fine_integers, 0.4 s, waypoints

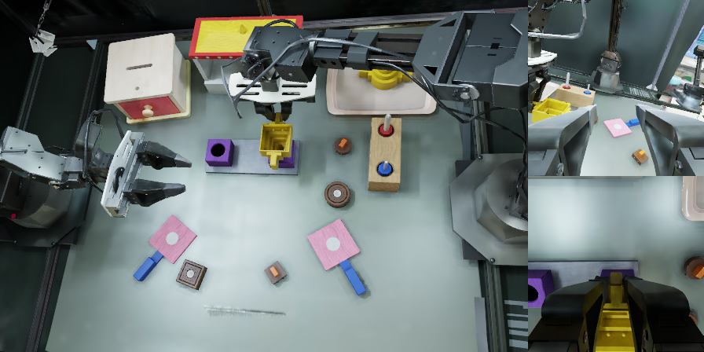R 154 -51 98, 2 3 -100, -4 -100 -3, 12. L -8 80 210, -1 -100 0, -97 1 26, 41. Camera -241 -192 854, 33 20 -92, 7 -98 -18
15395,-5139,9836,-31108,687,-334,1195,-764,8012,21030,13111,-10174,10074,4090

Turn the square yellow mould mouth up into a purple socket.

15387,-5103,8797,-31233,714,-277,0,-756,8006,21006,13124,-10170,10071,4086
